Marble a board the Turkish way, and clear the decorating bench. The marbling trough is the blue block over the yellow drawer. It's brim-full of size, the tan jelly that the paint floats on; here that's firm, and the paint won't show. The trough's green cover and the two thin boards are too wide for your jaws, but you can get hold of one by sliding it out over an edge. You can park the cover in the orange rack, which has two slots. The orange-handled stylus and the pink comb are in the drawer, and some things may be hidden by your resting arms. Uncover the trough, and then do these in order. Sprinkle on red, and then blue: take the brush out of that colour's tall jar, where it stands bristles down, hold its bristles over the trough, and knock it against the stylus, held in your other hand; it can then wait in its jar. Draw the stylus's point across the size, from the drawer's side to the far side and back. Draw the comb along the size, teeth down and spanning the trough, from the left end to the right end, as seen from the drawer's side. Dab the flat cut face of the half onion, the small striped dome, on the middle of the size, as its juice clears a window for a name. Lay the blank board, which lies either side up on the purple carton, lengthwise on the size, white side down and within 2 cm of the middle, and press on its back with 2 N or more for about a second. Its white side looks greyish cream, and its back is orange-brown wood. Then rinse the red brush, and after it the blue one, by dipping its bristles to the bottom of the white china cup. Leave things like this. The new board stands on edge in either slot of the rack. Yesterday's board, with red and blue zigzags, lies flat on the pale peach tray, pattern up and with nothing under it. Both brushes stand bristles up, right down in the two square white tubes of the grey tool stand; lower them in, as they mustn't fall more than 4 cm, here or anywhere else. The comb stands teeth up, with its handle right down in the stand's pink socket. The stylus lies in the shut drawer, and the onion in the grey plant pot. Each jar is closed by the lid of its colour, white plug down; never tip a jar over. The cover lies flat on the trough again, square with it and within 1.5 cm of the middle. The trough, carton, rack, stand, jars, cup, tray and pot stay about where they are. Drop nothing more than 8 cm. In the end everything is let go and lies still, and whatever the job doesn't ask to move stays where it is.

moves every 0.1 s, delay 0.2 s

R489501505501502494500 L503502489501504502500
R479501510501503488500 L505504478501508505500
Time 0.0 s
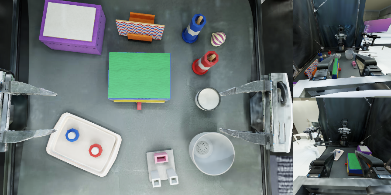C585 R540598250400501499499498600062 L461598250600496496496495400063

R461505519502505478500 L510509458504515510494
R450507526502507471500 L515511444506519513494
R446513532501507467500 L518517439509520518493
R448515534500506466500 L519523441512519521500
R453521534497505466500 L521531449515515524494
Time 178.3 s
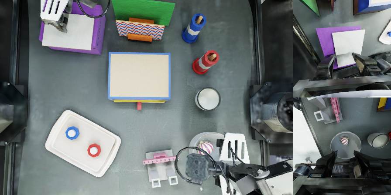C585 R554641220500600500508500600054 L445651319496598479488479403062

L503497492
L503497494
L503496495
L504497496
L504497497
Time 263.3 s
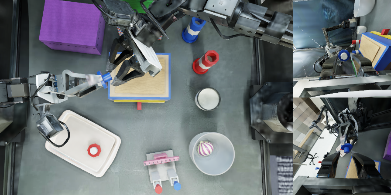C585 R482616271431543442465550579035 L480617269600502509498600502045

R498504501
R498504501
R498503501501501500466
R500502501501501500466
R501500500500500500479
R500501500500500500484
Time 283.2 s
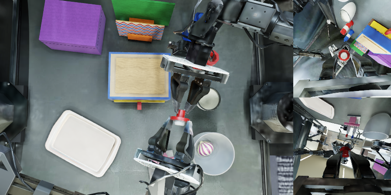C585 R524617250473542414594531485017 L524616246539535585425565508044

R500500500500500500484
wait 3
L500500500500500500517
L500500500500500499517
L500500500500500500514
hold
L498499495
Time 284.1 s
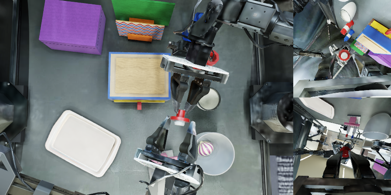C585 R524617250473542414594531485017 L525616246540534585425566509059

L495497493
L492493483
L489490474
R504502506506499499490 L491490472
R508505513513499499490 L493491475
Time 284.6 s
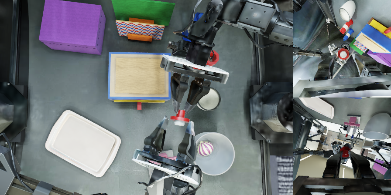C585 R524617250473542414594531485017 L522615245538534586424565508060

R515506523524499499490 L496494485
R519506531532499499490 L498497493
R522507536537499499490 L499497495
R523508538539498499490 L500498494
R523508539539498499490 L500497493
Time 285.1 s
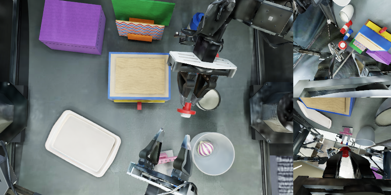C585 R531621258478570432595530499017 L521613239539534586425565508060

R523509537539498499490 L500498494
R524510536538498498490 L500498495
R524509537538498498490 L500500497
R524510538538497498490
R524510538539497498490
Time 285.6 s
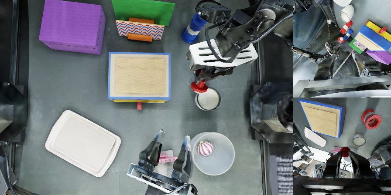C585 R540625272481595474596524516017 L521613239539534585425565508060

R523509538539497498490
R523508538539497498490
R520509535535497498490
R518510531530497498490
R511511521520497499490
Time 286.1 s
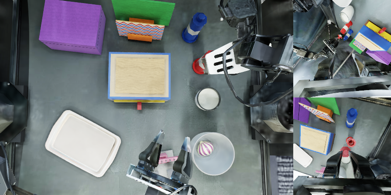C585 R551630286485595528596507527017 L520613238539534585425565508060

R505511512511498499490
R501507506505498499490
R500502504503499500490
R499501504
R499500504
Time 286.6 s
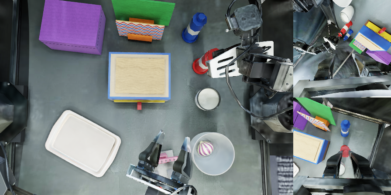C585 R554634292485587546595500530017 L520613238539535585425565508060

R500500503
R500500504
R499501502
hold
hold
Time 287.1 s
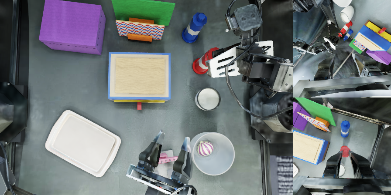C585 R554634292485587547595500530017 L520613238539535585425565508060

hold
hold
R500501500500500499490
R500501500501500498490
R500504500
R499505500501499498490
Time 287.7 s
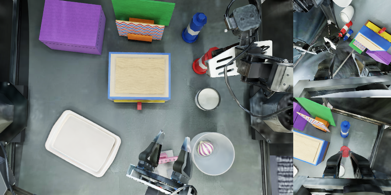C585 R554634293486587548595499530017 L520613238539535585425565508060

R499505500
R500505500
R500503499
hold
hold
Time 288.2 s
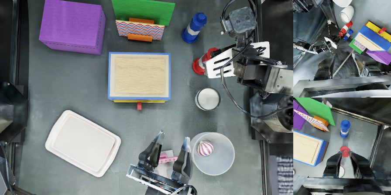C585 R554636293487587548595497531017 L520613238539535585425565508060

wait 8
R500501500
R500502501500500499490
R500505500
R500506501500500498490
R501507501500501497490
R502507501500501497490
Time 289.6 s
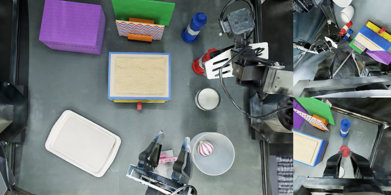C585 R554637292488587548595496531017 L520613238539535585425565508060

R501506501499500497490
R500505500
R501503501
hold
R500500500
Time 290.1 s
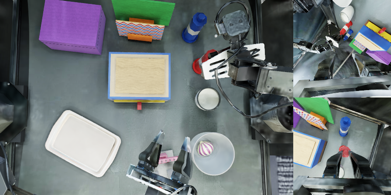C585 R554640293491587548595493531017 L520613238539535585425566508060

hold
hold
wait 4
R500501500500500500520 L497504510495497498500
R500501500500500500520 L494508520490495497500
R500500500501500501517 L489514538480491494492
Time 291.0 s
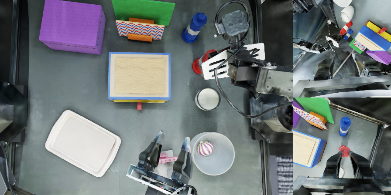C585 R554640292491588547595493531019 L520613238539535585425566507060

L486520556474487493492
R500498501 L484522563470485492490
L483525565469484492494
R500494499 L482526561468485492490
R501490497 L482527558468485492493
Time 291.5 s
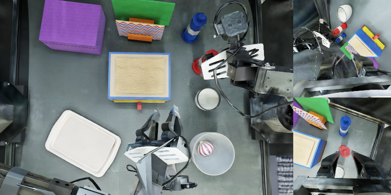C585 R554640293492587548595492531036 L516619255533558575434571474049

R501482494 L482526558468485492490
R499475492 L483526557468485491493
R498476492 L483526557468485491490
R498480494 L483526556468486491493
R498488496 L483527556468485491495
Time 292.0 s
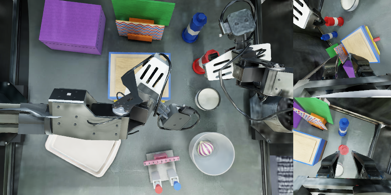C585 R555635291492587548595492530036 L509628281529583548454556431034

R497493498 L484526555467485491500
R497496498 L485524554467485490500
R496496499 L485526555467485491500
R497497499 L490522546472487492500
R497497499 L493519535478489494500
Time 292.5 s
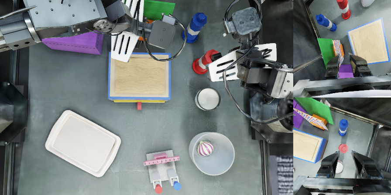C585 R556632290492587548595492530036 L501637306534593513476522406028

R498498499 L499512516487494496500
R499498499 L503509504493498498500
R499499500 L505506498496500499500
L503507499
L503507499
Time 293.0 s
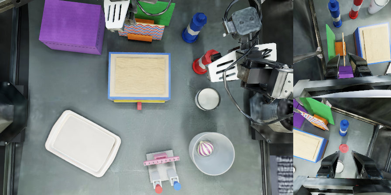C585 R555631290491587548595493530036 L497641318540592497488502401028

L503506499
L502504500
L501503501
hold
L499501502
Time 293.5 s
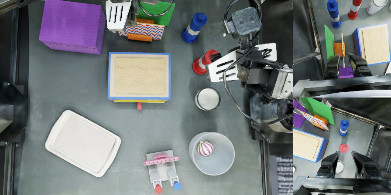C585 R555631290491587548595493531036 L498642317540592495487500401028

L499500502
L499500502
hold
hold
hold
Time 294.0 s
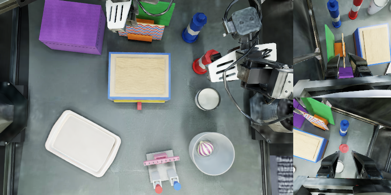C585 R555631290491587548595493531036 L498642318540591495488500401028

hold
L501504499
L502508499499500499500
L505515498
L507522498
L507525497
L507523495
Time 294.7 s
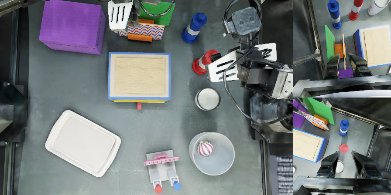C585 R555631290491587548595493531036 L500646318542591495488500401028

L505515493
L502509493
L501504493
L500504493
L501503493
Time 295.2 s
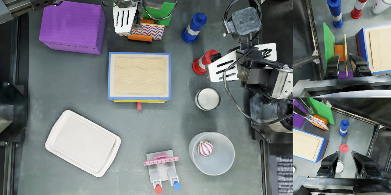C585 R555631290491587548595493531036 L502650319542591495489500401028

L501503494
L500504493498501501472
L500502496499501501472
L499500499499500500485
hold
hold
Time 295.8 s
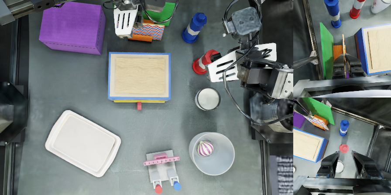C585 R555631290491587548595493531036 L502651317541591494488498401005

hold
L501492501501500499496
L503484502501500498496
L503468502
L504453504503500497496
L500444500503500496496
L495441497502500496496
L484442485500501494496
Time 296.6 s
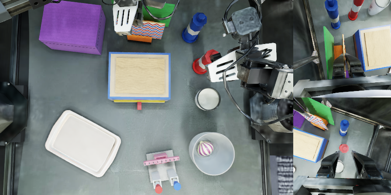C585 R555631290491587548595493531036 L502645317541591492487498401005

L475443475499501493496
L468446466499502492496
L465452462498503492496
L465458458497505491496
L466463454495506491496
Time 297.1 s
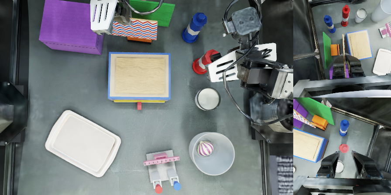C585 R555631290491587548595493531036 L493624306547588489484497401005

L467473449494507492496
L469481445493507493496
L472494442491509495496
L474504438489511497496
L476516440487511501496
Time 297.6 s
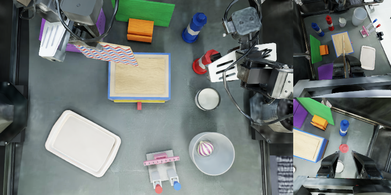C585 R555631290491587548595493531036 L477611282555580475472490405005

L477522441487512503496
L477531443486512507496
L478535446485511508496
L478540449484511511496
L479542451483510513496
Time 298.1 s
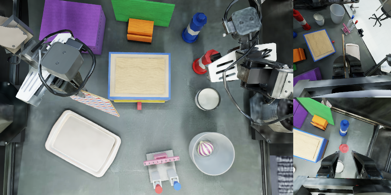C585 R555631290491587548595493531036 L467621256544575451457469415005

L479547454482509517496
L480549456482509519496
L483552460481508522496
L485555462481507524496
L489547470484505520496
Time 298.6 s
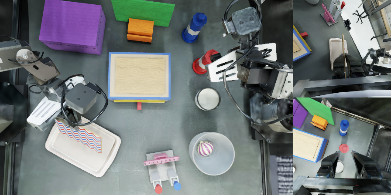C585 R555631290491587548595493531036 L458641236518567428458439433005

L493537478487503516496
L496522489492502510496
L498509495496501504496
L501502499
hold
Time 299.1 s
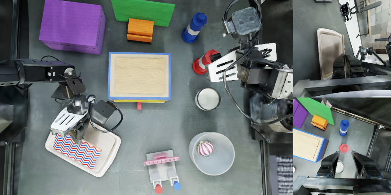C585 R555631290491587548595493531036 L455655227502556417470421446005

hold
hold
hold
hold
hold
